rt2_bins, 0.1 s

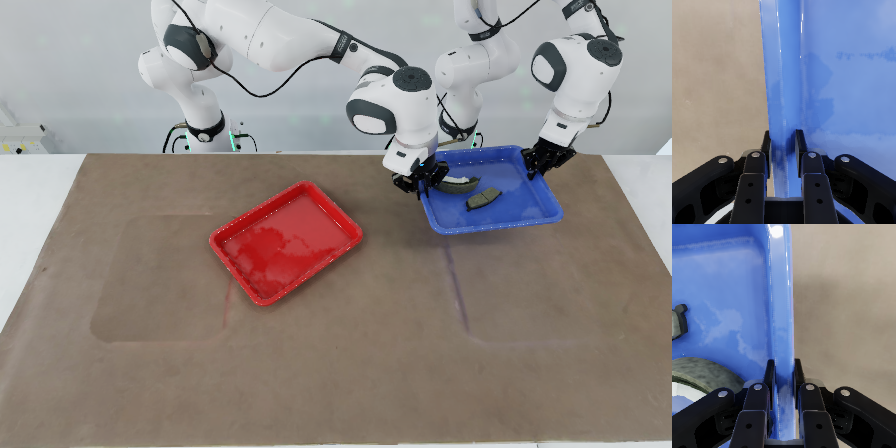R 400 212 130, -1 26 -97, 9 -96 -26, 18. L 337 520 130, 1 3 -100, 8 -100 -3, 22. Camera 1044 -39 897, -58 4 -81, 3 100 2

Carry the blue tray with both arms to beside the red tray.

0 134 118 124 128 128 127 254 135 118 124 128 128 127 254
